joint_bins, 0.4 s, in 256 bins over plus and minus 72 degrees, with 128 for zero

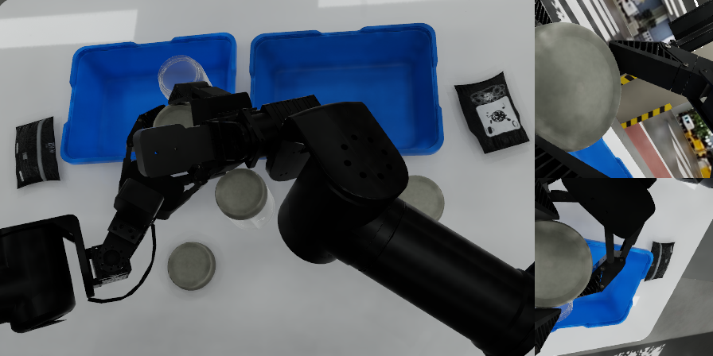R joints -23 -37 48 -124 22 35 52, 412 44 229, 28 68 -68, 86 13 49, 81. L joints -27 46 -80 -108 23 7 49, 454 40 189, 92 -34 -18, -38 -82 -42, 84. Camera 148 -190 841, 30 17 -94, 3 -99 -16

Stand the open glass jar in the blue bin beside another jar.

115 125 134 137 130 108 139 101 124 133 127 124 129 131 117 111
